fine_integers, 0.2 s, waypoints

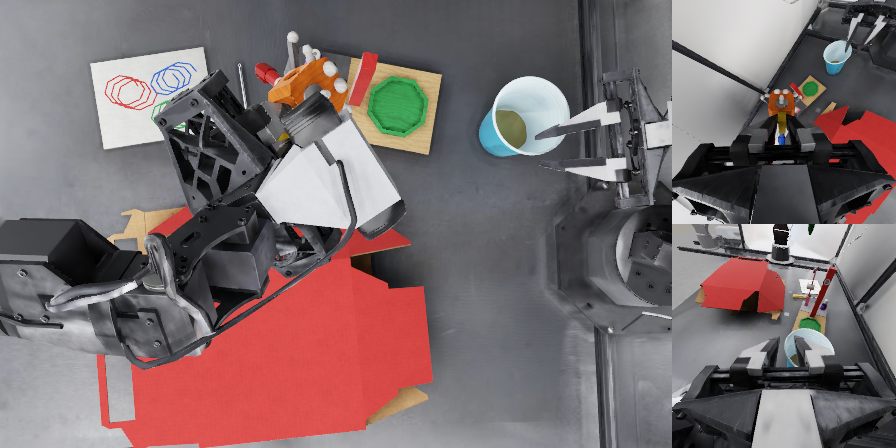R 125 -306 142, -9 92 -39, 98 14 11, 23. L 111 -9 353, 63 -29 -72, -72 -57 -40, 12. Camera 1 -9 867, 6 -7 -100, -2 -100 7
12522,-30592,14173,-13280,-16547,-10061,2336,11093,-882,35286,-24662,14244,-11440,1189

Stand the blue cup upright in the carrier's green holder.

12449,-30626,13232,-13278,-16381,-9995,2385,11093,-882,35286,-24662,14244,-11440,0
